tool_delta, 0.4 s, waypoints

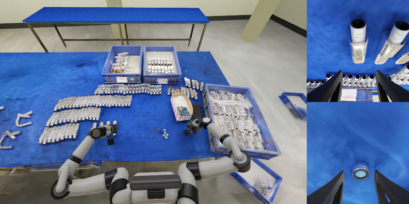R 340 989 502, 6 100 4, -62 1 78, 41. L -308 933 489, -8 84 54, -99 1 -15, 45. Camera 1013, 1 77 63, 100 -2 0

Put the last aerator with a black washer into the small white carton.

R498501510498498502502 L500500500500501501501
